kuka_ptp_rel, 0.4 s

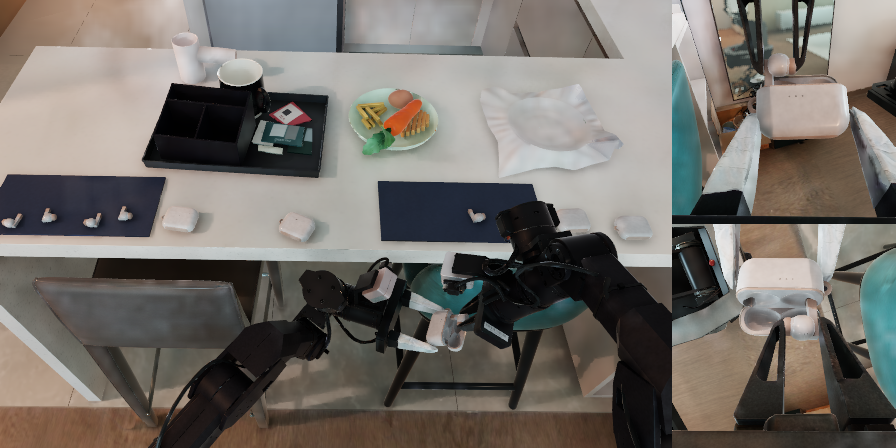R joints 13 124 -107 62 23 -58, 372 -176 58, 11 42 -90, 96 -26 0, 23. L joints -36 169 -109 -80 -69 -22, 370 -136 25, -30 -95 9, -95 30 -1, 59. Camera 5 15 751, 61 2 -79, 6 -100 2

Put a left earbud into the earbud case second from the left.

R: PTP_REL {A1 1.23, A2 1.79, A3 -2.59, A4 1.17, A5 -1.67, A6 0.94}
R: GRIP(0.0)
L: PTP_REL {A1 -0.09, A2 -0.47, A3 1.41, A4 -0.40, A5 0.67, A6 0.31}
L: GRIP(19.1)
